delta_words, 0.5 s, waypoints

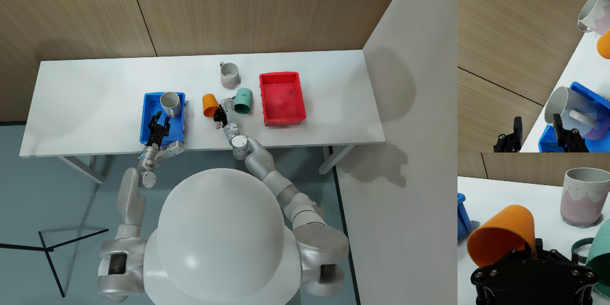R -44 1127 647, -33 33 88, 94 2 35, 4. L -260 1016 540, 22 0 98, 54 84 -12, 37. Camera 1184, 0 93 36, 100 0 0

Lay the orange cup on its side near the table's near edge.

R left 21 up 23 near 80 tipnear 1 cw 1 close 4 L right 0 tipaway 0 open 1
